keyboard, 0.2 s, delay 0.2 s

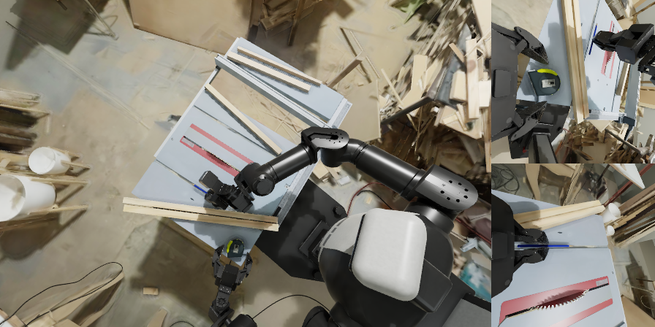R -155 988 25, -53 84 9, 52 23 82, 6. L -38 999 -191, 19 76 62, 95 0 -30, 92. Camera 1023, 0 99 15, 100 0 0

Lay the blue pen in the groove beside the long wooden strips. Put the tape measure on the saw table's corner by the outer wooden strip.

R> a1 f6 x6 L> a10 r35 s15
